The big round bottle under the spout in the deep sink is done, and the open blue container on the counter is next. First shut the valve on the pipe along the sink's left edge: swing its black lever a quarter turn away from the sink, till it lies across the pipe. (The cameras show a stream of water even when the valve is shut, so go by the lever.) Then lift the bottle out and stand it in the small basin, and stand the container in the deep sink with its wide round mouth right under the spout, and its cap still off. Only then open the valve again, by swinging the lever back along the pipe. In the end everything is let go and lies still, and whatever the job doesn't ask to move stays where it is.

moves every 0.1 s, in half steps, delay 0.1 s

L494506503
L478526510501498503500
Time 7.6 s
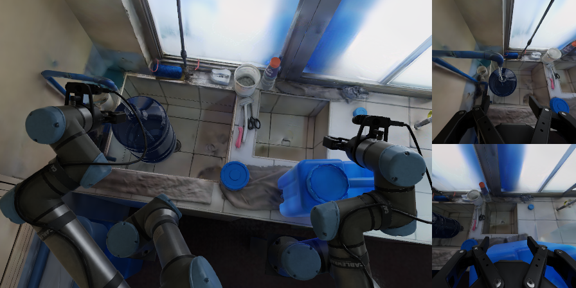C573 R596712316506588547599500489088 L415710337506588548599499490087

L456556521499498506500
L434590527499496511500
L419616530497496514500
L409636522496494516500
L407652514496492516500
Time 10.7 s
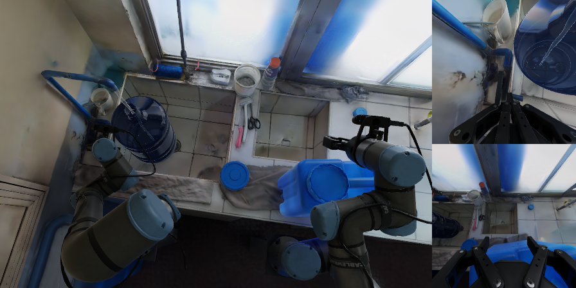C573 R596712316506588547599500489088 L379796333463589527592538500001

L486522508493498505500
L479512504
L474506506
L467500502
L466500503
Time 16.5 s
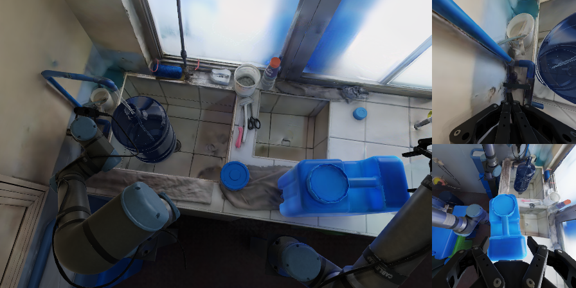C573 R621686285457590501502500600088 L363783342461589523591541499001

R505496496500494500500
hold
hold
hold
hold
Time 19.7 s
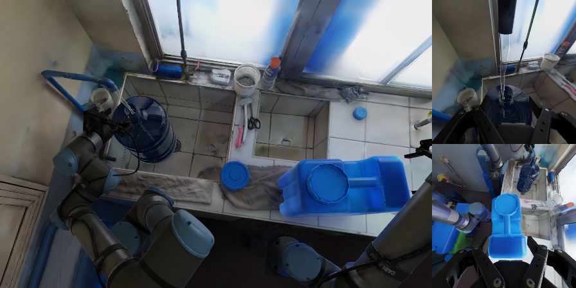C573 R622685284457590499498500600088 L409755357529557577593501464088

L496562539
L502568540
L510570538
L516570532
L517564526
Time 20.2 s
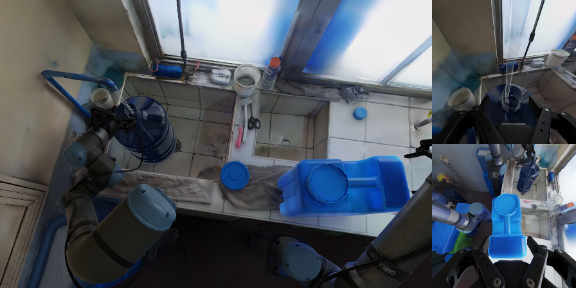C573 R622685284457590499498500600088 L410769366529557577593501464088

L518556522
L517544514
L511528509
L505514503
hold
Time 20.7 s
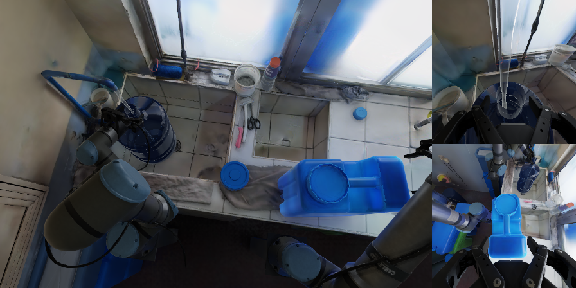C573 R622685284457590499498500600088 L413779370529557577593501464088

hold
hold
hold
L500500500498500499460
L500500500498500499460
L500498500500500500460
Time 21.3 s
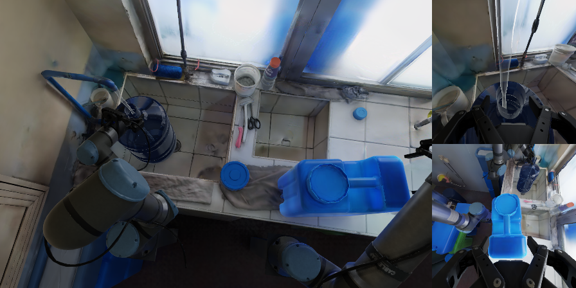C573 R622685284457590499498500600088 L413780370529558576593500464079

L500498500502500501460
L500500500500500500460
L500500500500500500460
L500500500500500500460
L500500500500500500460
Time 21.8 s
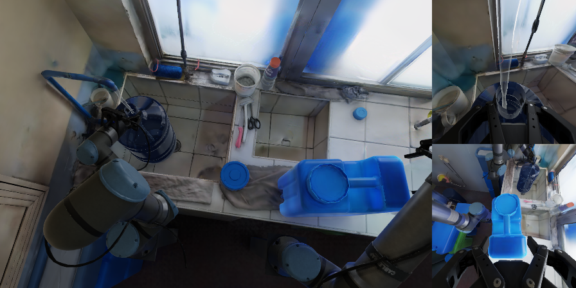C573 R622685284457590499498500600088 L413779370529557577593500464052

L519486495
L537472491
L574444483
L592430481
L603414476
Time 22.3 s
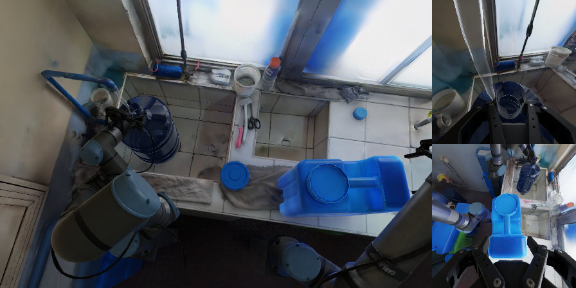C573 R622685284457590499498500600088 L421774368529558576593500464052

L595410478500502500490
L584400481500504500490
L579394483502506501490
L569386484503508499490
L564380484503510499490
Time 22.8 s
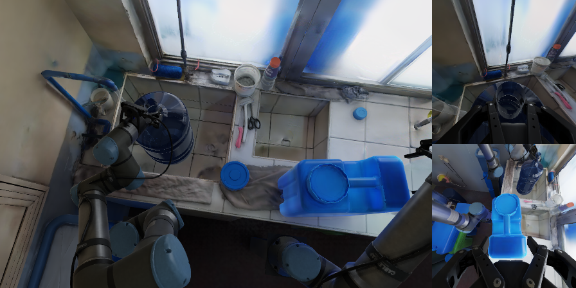C573 R622685284457590499498500600088 L441753363531558575592500462052

L559374485500510500490
L559374485500510500490
L556374486500510500490
L556376486503510499490
L561376486502510501490
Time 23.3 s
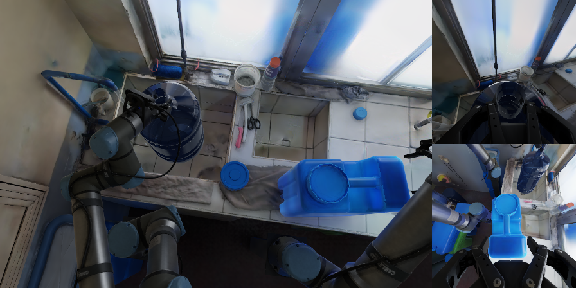C573 R622685284457590499498500600088 L454726360537558573589499455052

L564380486502510501490
L572384483500512500490
L575392481500514500490
L586400478500516500490
L591408478502516501490
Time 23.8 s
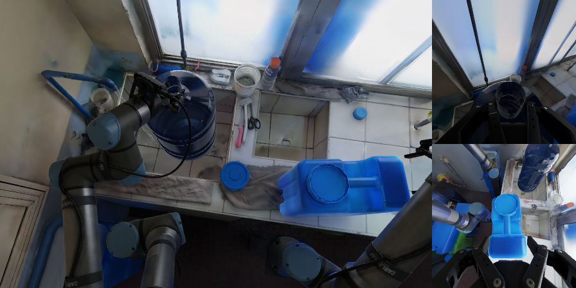C573 R622685284457590499498500600088 L470701356544558569585499447052

L603414476503518499490
L606418475503518499490
L612422474500518500490
L609422475500518500490
L591436478500516500490
